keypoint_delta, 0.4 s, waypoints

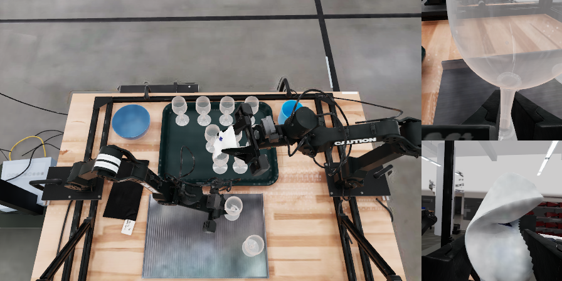R 22 634 289, -94 -27 -23, -23 -5 97, 39. L 63 1001 198, 93 34 -17, -19 0 -98, 8. Camera 1047, -1 91 42, 100 1 0

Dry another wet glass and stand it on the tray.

R500500499498501505501502496 L483490507501500507498500492
